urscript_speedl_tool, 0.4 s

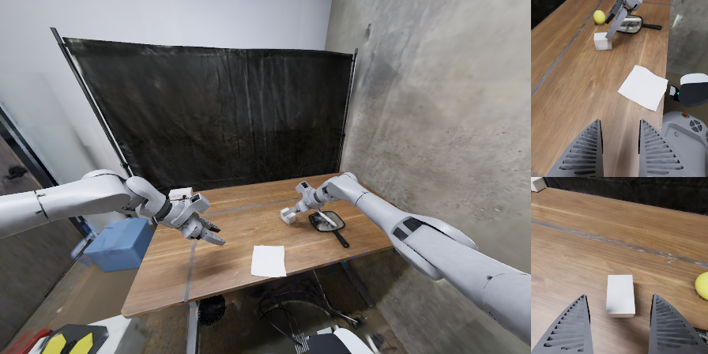R 150 616 696, -36 79 50, 82 0 58, 99. L -183 530 448, 49 82 29, 50 1 -87, 60. Base. Camera 704, 0 50 87, 100 0 0

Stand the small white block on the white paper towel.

speedl(in_tool([-0.038, 0.013, 0.095, -0.02, -0.01, 0.00]), a=5) # right
rq_move(43) # right
speedl(in_tool([0.000, 0.000, 0.000, 0.00, 0.00, 0.00]), a=5) # left
rq_move(123) # left
set_base([0.000, 0.000, 0.000])
